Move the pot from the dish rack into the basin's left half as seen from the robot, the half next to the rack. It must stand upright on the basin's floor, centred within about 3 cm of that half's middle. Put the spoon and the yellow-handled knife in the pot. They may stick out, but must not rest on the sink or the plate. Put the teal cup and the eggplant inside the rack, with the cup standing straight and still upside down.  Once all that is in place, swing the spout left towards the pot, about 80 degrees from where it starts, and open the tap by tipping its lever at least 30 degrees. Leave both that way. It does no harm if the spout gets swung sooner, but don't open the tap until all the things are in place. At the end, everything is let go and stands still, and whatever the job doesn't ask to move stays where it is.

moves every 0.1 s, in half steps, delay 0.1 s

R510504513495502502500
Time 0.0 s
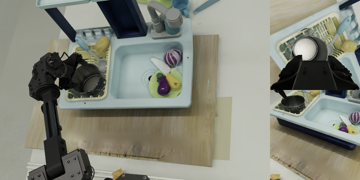C561 R411665343501593536451532419050

R522508529490504502500
R532520542479508504488
R542530553470514504488
R538536543474514504480
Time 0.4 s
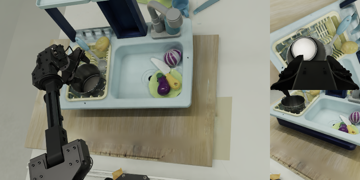C561 R415668349500598522447519417036

R528536530481510503486
R519520512488506501493
R512506507
R511500505
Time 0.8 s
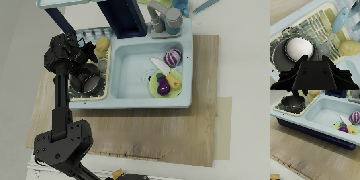C561 R416671352500599515445512418026

R511500505
R511500505
R507500503
hold
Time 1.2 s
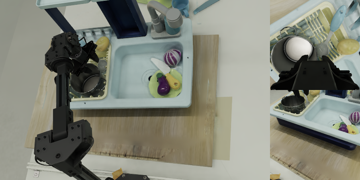C561 R417671352500599515444512418026

hold
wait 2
R501508503497504503500
R502520505491508505500
R502526505489510506500
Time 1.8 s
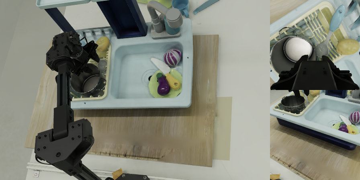C561 R417672353498599513442509419026

R503530503487508505500
R503532499489506504500
R502534496495506502500
R502526496
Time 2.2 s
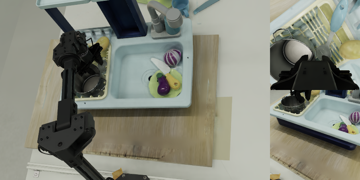C561 R418677353495600507440503420026

R500516500
R501512498499502502473
R501510498498502499473
R501506498500502500487
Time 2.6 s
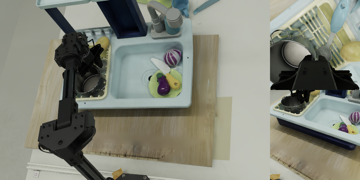C561 R417678353495600507439502421004

R501506498
R503506499
R503506499
R501506498
R501504498
hold
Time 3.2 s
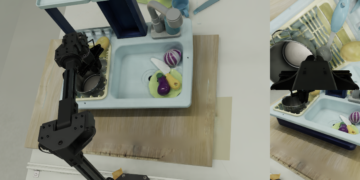C561 R417678353495600507439502421004

R501504498
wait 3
R499478502
R499456506504500502497
R502444505505498498497
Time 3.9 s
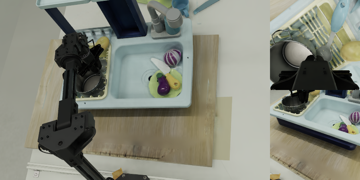C561 R418678353495600505439501421004

R510438502505498493497
R505424502504506495497
R504406500505516498497
R515394496508528501497
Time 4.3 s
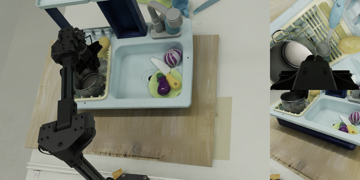C561 R419667352497600503433501426004

R526390492508536501497
R553408488509538500497
R575430489509540500497
R602470486504548500497
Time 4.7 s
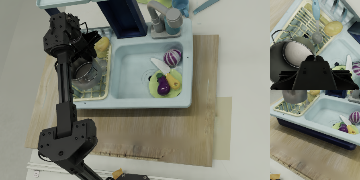C561 R429655351499600506415502447004

R620498485503556499497
R620520489501556498497
R614540493500556500496
R586544498500546500496
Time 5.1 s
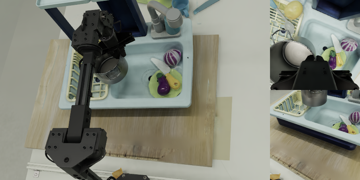C561 R448659350501600507402503478004

R560546502501538498497
R531538505501526498497
R509526504500514500497
R503506503501506498496
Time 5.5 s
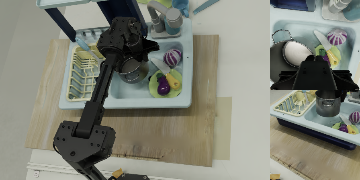C561 R456670351503600505400503499004

R501494503
R500488504
R498486504
R498486504
R501486503
R499490502
R499492502
R498496499
hold
R480508506500502504496
R462518512501502507496
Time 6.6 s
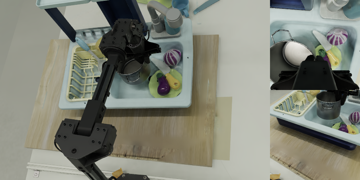C561 R457670351503600504400503502004

R469532511502504505496
R474544510500504504496
R481546503
R488546501498502504496
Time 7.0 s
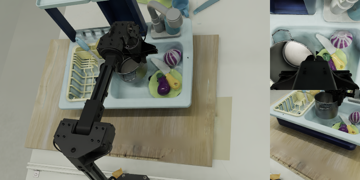C561 R454675353503600507400502505004

R489538500
R491532500
R491526500
R491522500
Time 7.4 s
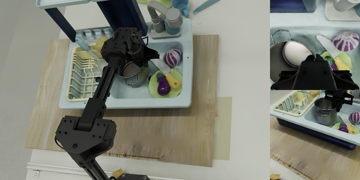C561 R454680353502600507400502506004

R491516500
R491510500
R491508500499500502514
R490508502499500502514
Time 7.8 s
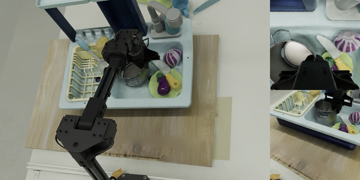C561 R454681353502600507400502507010

R491508500497498501511
R493508501
R493508501
R496506500
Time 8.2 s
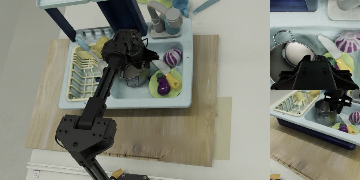C561 R453682353502600506400501506017

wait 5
R509478500503500499500
R517456501504500500500
R528442497504498495500
R533436488503498493500
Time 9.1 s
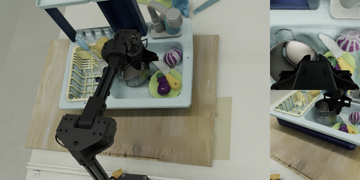C561 R453678352501600505400501505017

R540442469500488485512
R546454450496482479512
R545480437500480476524
R539504430502478475518
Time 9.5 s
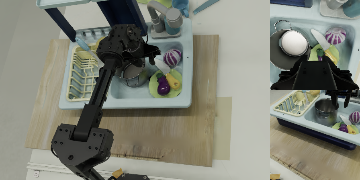C561 R459671345512599506401513493036

R527530444502476475510
R516544459500474474500
R509544475497484481500
R507538484496492489500
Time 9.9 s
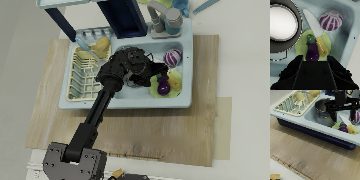C561 R463680336527596509406528479046

R502518496500496496500
R502506496
hold
hold
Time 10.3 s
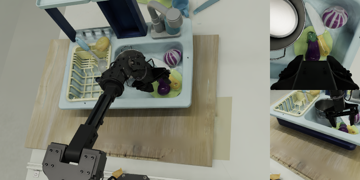C561 R463682336529595510408531477046

R502512496499498497500
R501526494497496497500
R508534492
R514540493495500496500
R516536494
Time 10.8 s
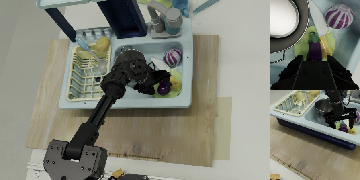C561 R464687336531595510409532475046

R513530495
R512522497
R510516498
R508510497498500499460
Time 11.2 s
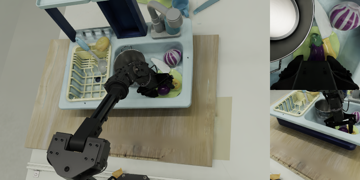C561 R464692336531595510409532473041

R508504497498502499460
R509504495498502499465
R507502494498502499466
R506502496498502499466
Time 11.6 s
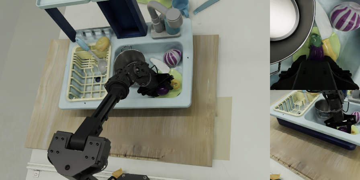C561 R464692336531595510409533473034

R508504497498502499466
R506502496
R503502497
R503502497
R503502497
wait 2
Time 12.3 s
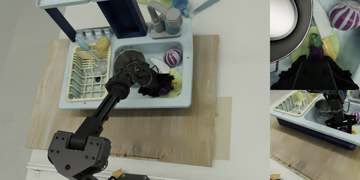C561 R465692336531594509409533474034

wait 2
R500480504502498501490
R498460510504500502490
R501444507
R501436503
R489414506506502501490
R477404503506506501490
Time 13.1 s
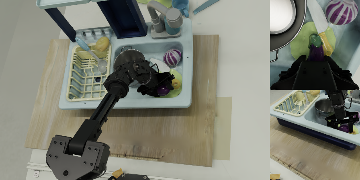C561 R465682333531595503408531477034

R455406504505512502490
R434412506504518502490
R398438514499520502490
R372458518496520505490
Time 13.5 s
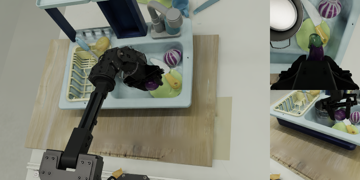C561 R454669334531595495405531494034

R360476520494518504490
R357488518494520504490
R361504518491518505490
R365512520493518506490
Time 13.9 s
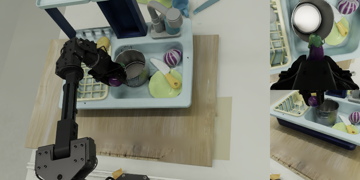C561 R430668337527595485405529513034

R391526520496514505490
R411538518498510504490
R446538503497506501490
R466536492495500502490
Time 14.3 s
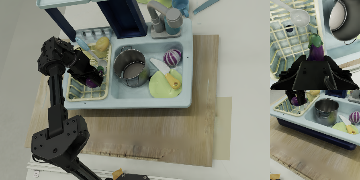C561 R418675340526594479407530521034

R479516493
R486500498
R488496497
R487496499
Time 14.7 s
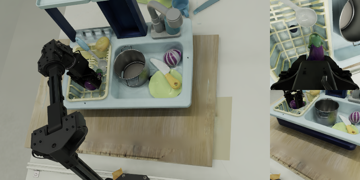C561 R416677340525594479407529521034

R487496499
R490494498
R494496499
hold
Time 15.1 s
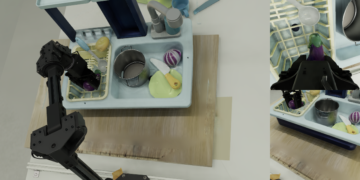C561 R415677340524595479406529520034

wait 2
R498504495
R496512489
R497528488
R498538490497498501490
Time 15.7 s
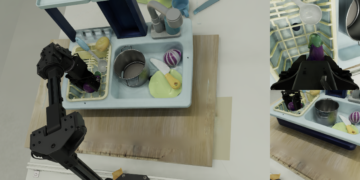C561 R414681338524595479406528520034

R500536491
R502532496
R502526496
R500524496
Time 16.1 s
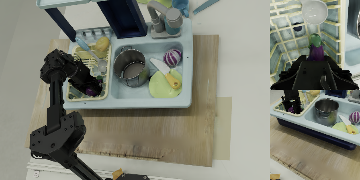C561 R414685338523595480406527519034

R500520496
R501516498
R501510498498500499514
R501506498498500499513
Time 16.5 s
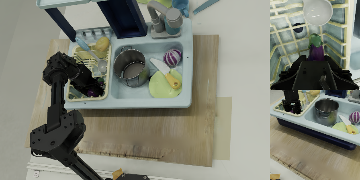C561 R414687338524595480406527519035

R501504498498500499511
R501504498
R501504498
R501504498
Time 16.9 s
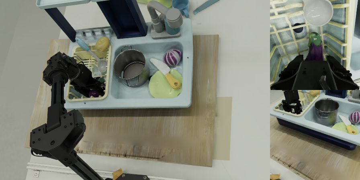C561 R414688338524595479406528519046

hold
hold
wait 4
R496478505502498501500
R493454512504496502500
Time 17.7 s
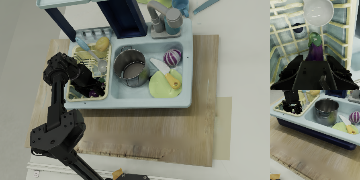C561 R414687337524594478406529519046

R493434530514478504500
R496426544524462506500
R503422563533450510489
R509420578538444512489
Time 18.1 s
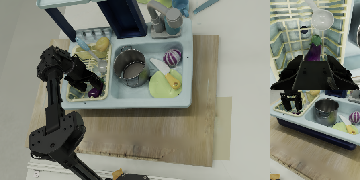C561 R413678343523597492403523499042

R501440588537444516491
R493456591534444517500
R497470586531450514500
R498482580527456512500
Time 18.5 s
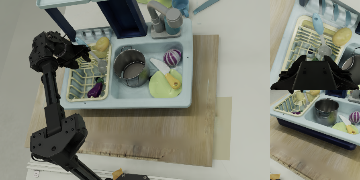C561 R410667359508597523409517461033

R500496559518470508500
R504502545514484504500
R507498525508494501500
R509496515
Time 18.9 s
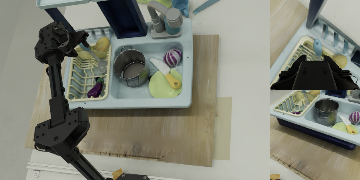C561 R408669366500595531416517449033

R509492508
R508490508
R508492508
R509492508
R508494506
R505496504
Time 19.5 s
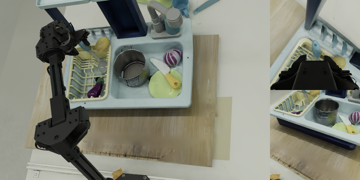C561 R409668367500595532416517449033

hold
hold
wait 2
R496506509501498503500
R492510518
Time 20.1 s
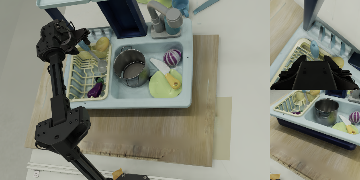C561 R409668368498594533416517448033

R493518521501496503500
R493526521502496505500
R498534510498498504500
R501538503496500500500
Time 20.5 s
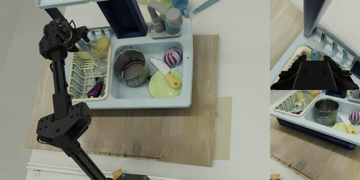C561 R407672372495594535417515447033

R503530499
R500522500
R501514498496500498466
R502510496496500498466
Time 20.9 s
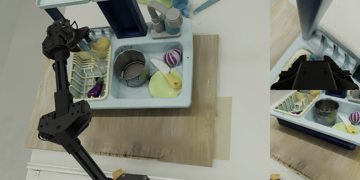C561 R407674373495593535417515447019

R502508496498500499480
R502506496498500499482
R502506496498500499482
R502506496496500498482
R501504498
R501504498
hold
R501504498
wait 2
R490480498502498501490
R479456497504494502490
R484444493503498499490
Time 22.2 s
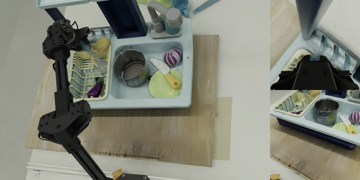C561 R407674372495594533417515446018

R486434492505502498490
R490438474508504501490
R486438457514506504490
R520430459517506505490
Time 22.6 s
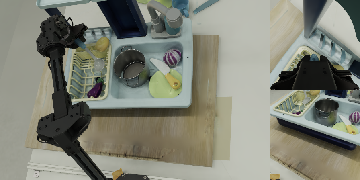C561 R407663367496593536415516449007

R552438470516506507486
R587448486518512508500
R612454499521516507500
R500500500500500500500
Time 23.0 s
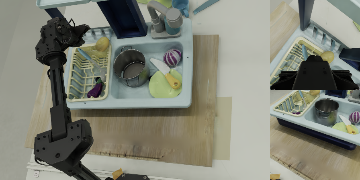C561 R419657365495589544413518454000

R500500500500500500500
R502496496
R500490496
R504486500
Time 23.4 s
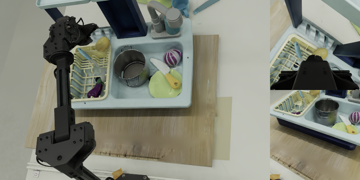C561 R419658365495590543413517454000

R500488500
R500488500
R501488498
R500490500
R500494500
